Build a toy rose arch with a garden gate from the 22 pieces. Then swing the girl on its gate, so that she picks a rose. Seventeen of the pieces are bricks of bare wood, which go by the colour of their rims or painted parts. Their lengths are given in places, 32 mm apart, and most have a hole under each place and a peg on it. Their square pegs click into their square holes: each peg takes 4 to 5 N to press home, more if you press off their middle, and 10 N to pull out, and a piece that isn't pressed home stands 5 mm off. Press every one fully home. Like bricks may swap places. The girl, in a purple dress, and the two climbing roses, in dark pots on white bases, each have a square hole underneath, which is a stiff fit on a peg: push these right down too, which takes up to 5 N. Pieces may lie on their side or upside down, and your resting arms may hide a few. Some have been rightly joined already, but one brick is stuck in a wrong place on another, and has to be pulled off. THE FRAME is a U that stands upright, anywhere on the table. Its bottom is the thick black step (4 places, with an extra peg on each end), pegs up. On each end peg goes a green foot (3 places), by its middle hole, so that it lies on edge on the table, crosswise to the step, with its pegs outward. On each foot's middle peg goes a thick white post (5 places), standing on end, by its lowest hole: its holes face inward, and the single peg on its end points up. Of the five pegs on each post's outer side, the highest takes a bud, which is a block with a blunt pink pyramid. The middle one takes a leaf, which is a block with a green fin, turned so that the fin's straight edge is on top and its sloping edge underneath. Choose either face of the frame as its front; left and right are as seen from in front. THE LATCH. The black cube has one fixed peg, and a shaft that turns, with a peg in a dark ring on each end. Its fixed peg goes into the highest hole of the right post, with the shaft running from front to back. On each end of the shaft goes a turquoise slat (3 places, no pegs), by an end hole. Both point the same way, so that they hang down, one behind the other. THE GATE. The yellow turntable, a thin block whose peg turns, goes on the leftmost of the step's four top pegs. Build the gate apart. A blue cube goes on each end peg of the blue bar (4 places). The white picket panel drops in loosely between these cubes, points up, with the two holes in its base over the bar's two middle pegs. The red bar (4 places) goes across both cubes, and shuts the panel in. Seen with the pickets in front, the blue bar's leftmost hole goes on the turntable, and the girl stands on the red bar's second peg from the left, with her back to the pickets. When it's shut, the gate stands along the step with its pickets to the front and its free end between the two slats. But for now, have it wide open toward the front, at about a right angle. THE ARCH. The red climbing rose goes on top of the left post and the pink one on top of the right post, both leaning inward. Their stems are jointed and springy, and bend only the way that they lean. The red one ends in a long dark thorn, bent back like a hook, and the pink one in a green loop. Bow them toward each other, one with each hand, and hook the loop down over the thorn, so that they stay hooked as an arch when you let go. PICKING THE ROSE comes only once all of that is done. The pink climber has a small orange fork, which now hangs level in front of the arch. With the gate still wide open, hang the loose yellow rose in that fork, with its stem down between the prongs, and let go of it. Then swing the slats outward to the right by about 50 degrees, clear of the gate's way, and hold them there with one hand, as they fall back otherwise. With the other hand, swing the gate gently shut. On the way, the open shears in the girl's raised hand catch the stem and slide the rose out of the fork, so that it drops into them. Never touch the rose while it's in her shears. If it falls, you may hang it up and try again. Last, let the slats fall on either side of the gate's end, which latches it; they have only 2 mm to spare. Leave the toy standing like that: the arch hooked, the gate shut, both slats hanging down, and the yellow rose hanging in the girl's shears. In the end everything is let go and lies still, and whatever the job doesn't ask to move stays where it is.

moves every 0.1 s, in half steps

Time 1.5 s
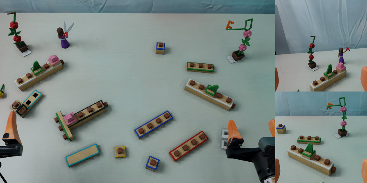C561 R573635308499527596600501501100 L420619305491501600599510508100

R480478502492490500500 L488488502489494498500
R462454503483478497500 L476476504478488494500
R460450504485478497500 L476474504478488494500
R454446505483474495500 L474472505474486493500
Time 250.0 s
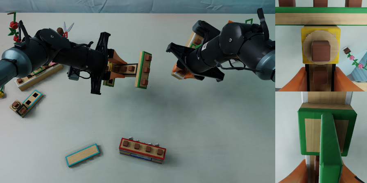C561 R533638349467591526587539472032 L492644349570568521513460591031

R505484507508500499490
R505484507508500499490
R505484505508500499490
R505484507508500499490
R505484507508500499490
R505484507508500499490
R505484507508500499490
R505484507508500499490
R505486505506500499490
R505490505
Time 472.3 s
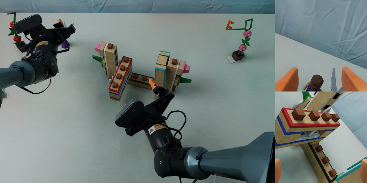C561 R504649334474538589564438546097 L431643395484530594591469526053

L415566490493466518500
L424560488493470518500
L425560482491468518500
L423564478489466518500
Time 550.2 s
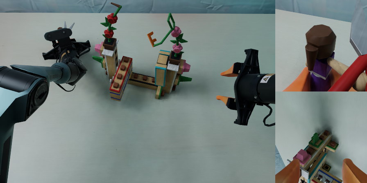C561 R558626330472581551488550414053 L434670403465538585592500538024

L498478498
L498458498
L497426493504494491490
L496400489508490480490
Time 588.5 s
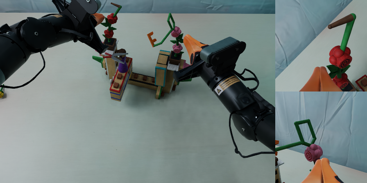C561 R531607350454507588588498547000 L481607370546549574569532435000

R507492525 L503496514
R506486519 L502496510
R505484517 L501498506
R506486519 L501498504
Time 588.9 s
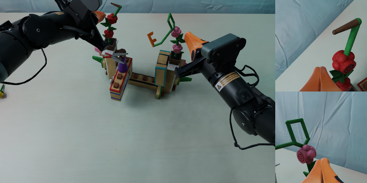C561 R532607353453506588588498547000 L481607371546549574569532435000

R504486522
R504486522
R503486514
R503486507
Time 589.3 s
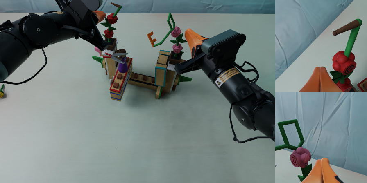C561 R533608355453506588588498547000 L482607371546549574569532435000

R503486506
R501486506
R501486506
R501486506
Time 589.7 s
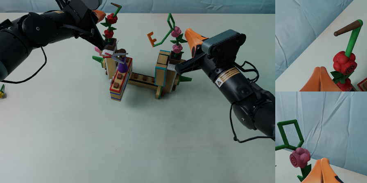C561 R533607355453506588588498547000 L481607371546550573569532435000

R501486504
R501486504
R501486504
R501486504
R501486504
R503488504
R502492502
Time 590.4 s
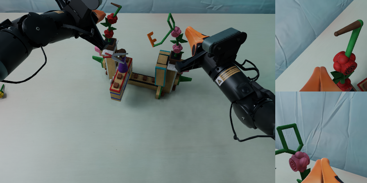C561 R533606356453505588588498547000 L481607371546550573569532435000

hold
hold
hold
R493498503 L504500499
R485500505 L510500498
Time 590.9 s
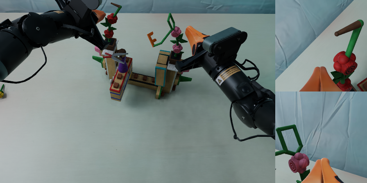C561 R533606356453505588588498547000 L481607371546550573569531435000

R485502505 L520498496503504507500
R491502504 L526496495509510515500
R496502503 L535496491515516524500
L541496488520518529500
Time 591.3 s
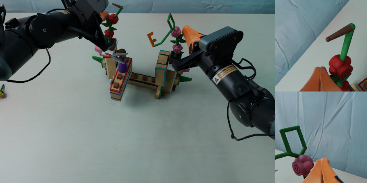C561 R531606356453505588588498547000 L485607371546551573563539433000

L547498489522522532500
L549500489523522534500
R494500501501502496500 L547504491525524534500
R490500502502502491500 L545506491525524534500
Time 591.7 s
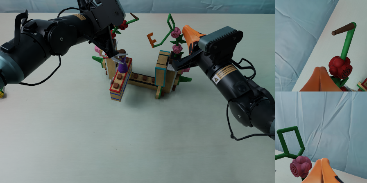C561 R531606357453504588588497547000 L492607369545551573546557432000

R485500505507502484500 L541510492525524534500
R481502506508500480500 L539510493525524534500
R479504506510500476500 L535512491522522532500
R475504507509500474500 L533512492520520529500
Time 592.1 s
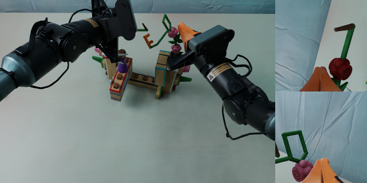C561 R527605357454504588587485546000 L497610367545551573526571435000

R473506507511502471500 L529510492517518525500
R471510508511502471500 L525510493516516521500
R473512507511502471500 L521508494513512516500
R472512505511500471500 L519508494511510514500
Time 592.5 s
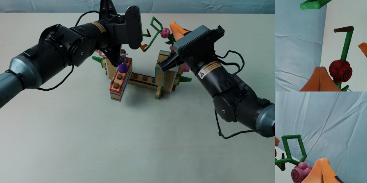C561 R523606359454504589584468544000 L500611367545551574513578439000

R476512504511500471500 L513506493508508509500
R478510504511500473500 L511506494503506504500
R480510504510500478500 L509506494
R482510503508500480500 L509506494
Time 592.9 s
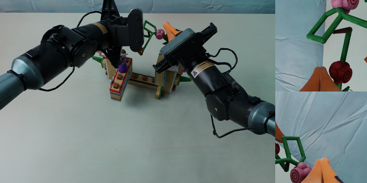C561 R519607359455505589577453542000 L501611366545550574509579440000

R488508502506500487500 L507506495
R494506501503500493500 L507506495
R496504499 L504502497499500496500
R498504498 L500500498497496493500
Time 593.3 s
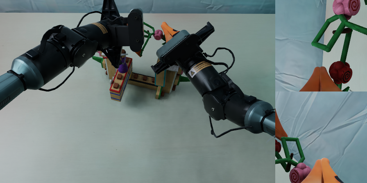C561 R518608360455504589575448541000 L501611366545550574510579440000

R498504498 L496498499493494487500
R498504498 L494494499491492483500
R498504498 L492492500491490483500
R498504498 L488490500491490483500
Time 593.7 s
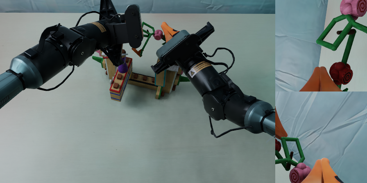C561 R518608360455504589575448541000 L500611367546550573518575437000

R498504498 L485488499490490481500
L484486499490490481500
L485484497491490483500
L487484494491492485500
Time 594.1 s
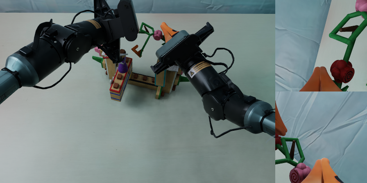C561 R518608360455505589575448541000 L498610368545551573529570434000

R502502500496500503500 L489484494491492485500
R504500499497500505500 L489484494493494487500
R508498499493500507500 L491484496496494489500
R509498496494500509500 L493486495496496491500
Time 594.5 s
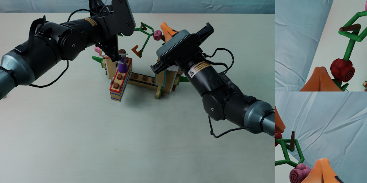C561 R518608360455505589577452542000 L496610368545551573535565433000

R507494495495500507500 L495482493499498492500
R507486495 L496478491
R504482489 L497472484
R503476483 L498468480
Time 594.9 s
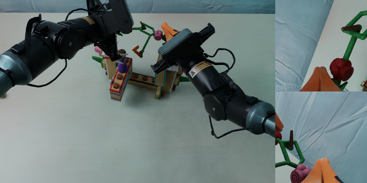C561 R518607359455506589578454543000 L495609368545551573537563432000

R499474476 L497466472
R497474472 L496468468
R499480472 L494472469
R501488475 L496482470
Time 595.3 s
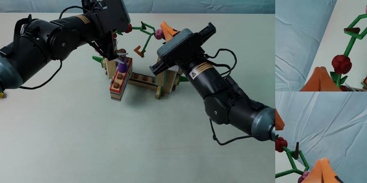C561 R517604355454504589578454543000 L493604365545550574539564433000

R502494477 L498492470
R502496477 L499494472
R502496477 L499494472
R502496477 L499492472
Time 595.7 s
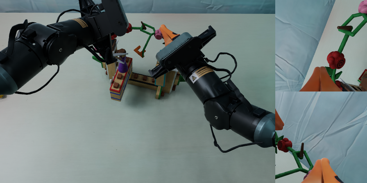C561 R516603353455505589578454542000 L492604362545550574538564433000

R503498481 L499494476
R506498487 L501494482
R505498493 L501494485
R505496495 L504494487
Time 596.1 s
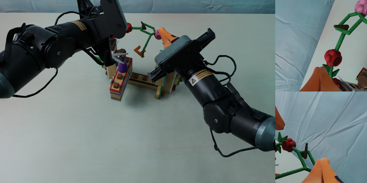C561 R516603351454505589578454543000 L492604361545550574539563433000

R505496495 L504494489
R505496495 L504494489
R505496495 L502494489
R505496495 L502494489
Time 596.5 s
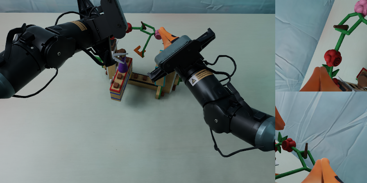C561 R516603351454505589578454543000 L492604361545550574538564433000

R505496495 L502494489
R505498495 L502494489
R505500495 L502494489
R506500497 L502494489
R504500497 L502494489
R504498497 L502494489
